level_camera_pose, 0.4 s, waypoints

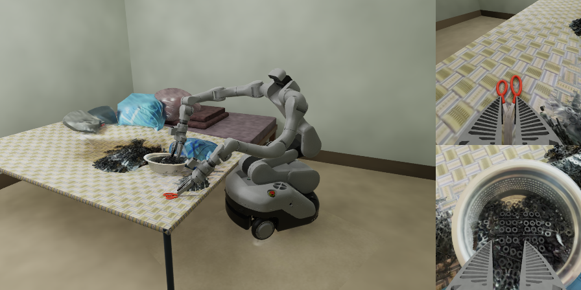R -303 769 1867, -25 94 -22, -64 1 77, 61. L -219 807 1440, -73 68 -9, -10 2 99, 25. Camera 841, 0 34 94, 100 0 0
R424692717475594478436501577061 L445702610427568491490502599025

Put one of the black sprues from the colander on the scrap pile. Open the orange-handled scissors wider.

R423691716474594478436501577061 L444702610428569494492500600025
